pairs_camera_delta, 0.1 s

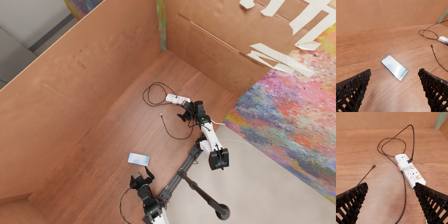R 106 -15 1217, -59 -25 77, 61 -75 23, 95. L -185 390 1072, -44 -57 69, 84 -54 9, 97. Camera 1314, 1 -28 -96

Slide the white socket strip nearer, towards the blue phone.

R: position x=+29 y=-45 z=+35 rotation rx=+0.9 ry=+2.1 rz=-16.8 grip=-3 | L: position x=+20 y=-28 z=-12 rotation rx=-5.2 ry=+1.7 rz=+7.0
